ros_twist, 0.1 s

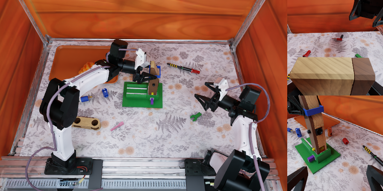R 288 -266 212, 65 72 -25, 74 -67 0, 77. L 371 -60 224, -2 -96 -27, -100 3 -2, 54. Camera -146 5 957, 48 -2 -88, 0 -100 3

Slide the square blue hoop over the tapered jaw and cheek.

right_twist: {linear: {x: 0.000, y: 0.000, z: 0.000}, angular: {x: 0.00, y: 0.00, z: 0.00}}
right_gripper: {position: 0.078}
left_twist: {linear: {x: -0.001, y: 0.000, z: -0.026}, angular: {x: 0.00, y: 0.00, z: 0.00}}
left_gripper: {position: 0.013}
